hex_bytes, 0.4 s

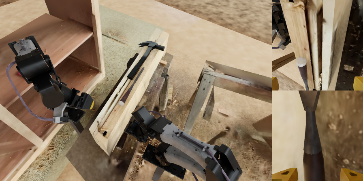R -24 778 329, -50 84 21, 76 55 -34, 40. L -208 548 350, 50 86 8, -82 43 38, 70. Camera 831, 0 79 61, 100 0 0

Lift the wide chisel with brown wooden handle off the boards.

81483B8C18048017FF9787F88027E68248277D6410
